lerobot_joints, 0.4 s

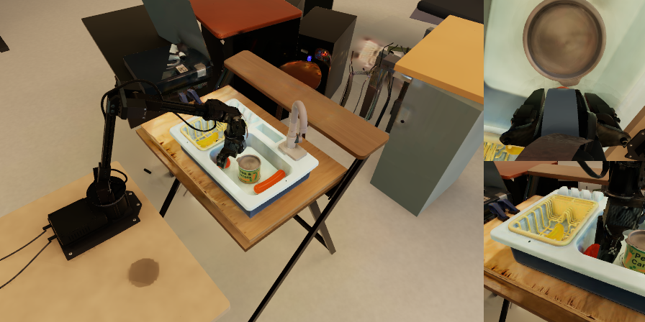R joints -18 17 5 3 73 47, 325 -98 62, -12 7 -99, -92 -39 9, 50. Camera -89 -685 808, 43 54 -73, 78 -62 0
{"j1.pos": -17.6, "j2.pos": 17.2, "j3.pos": 5.3, "j4.pos": 2.6, "j5.pos": 72.7, "j6.pos": 47.3, "grip.pos": 98}

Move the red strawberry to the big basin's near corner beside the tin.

{"j1.pos": -17.6, "j2.pos": 18.0, "j3.pos": 6.9, "j4.pos": 3.2, "j5.pos": 70.7, "j6.pos": 46.3, "grip.pos": 99}
